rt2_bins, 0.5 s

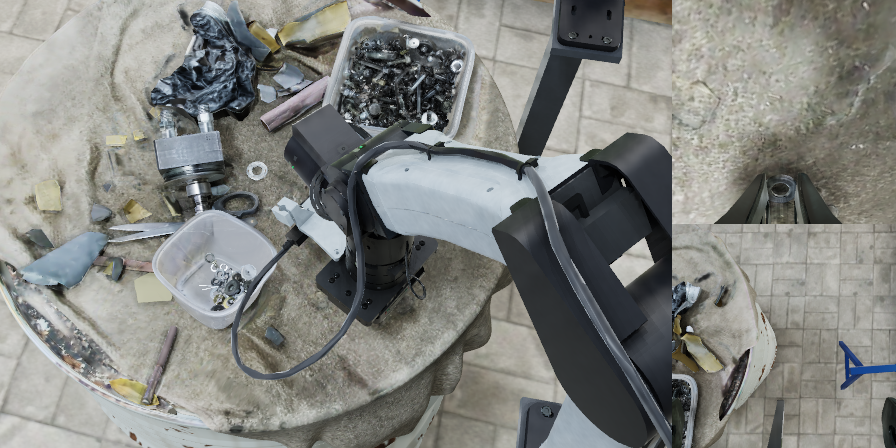R 278 -355 322, 49 0 -87, -1 -100 -1, 98. L 192 131 11, -1 2 -100, -51 -86 -1, 16. Camera 177 428 792, 8 -43 -90, -98 -18 0

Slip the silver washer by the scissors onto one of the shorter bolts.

0 128 128 128 128 128 128 0 147 100 160 112 114 144 223
